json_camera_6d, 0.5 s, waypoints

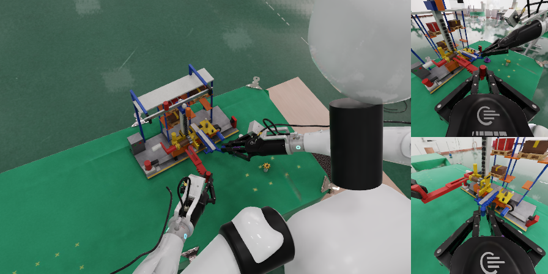R 71 39 1304, -88 7 48, 24 -79 56, 15. L 8 130 1182, 32 -50 80, 94 28 -20, 16. Camera 1196, 0 -57 -82
{"right": {"position": [0.071, 0.039, 1.304], "rotation": [-0.416, -0.605, -0.679, 0.241, -0.793, 0.559], "gripper": 0.015}, "left": {"position": [0.008, 0.130, 1.182], "rotation": [0.124, -0.819, -0.560, 0.939, 0.279, -0.201], "gripper": 0.016}}

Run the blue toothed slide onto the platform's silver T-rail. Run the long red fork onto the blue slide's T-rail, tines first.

{"right": {"position": [0.063, 0.030, 1.310], "rotation": [-0.419, -0.607, -0.676, 0.248, -0.792, 0.558], "gripper": 0.000}, "left": {"position": [0.008, 0.129, 1.182], "rotation": [0.117, -0.814, -0.568, 0.937, 0.280, -0.209], "gripper": 0.000}}
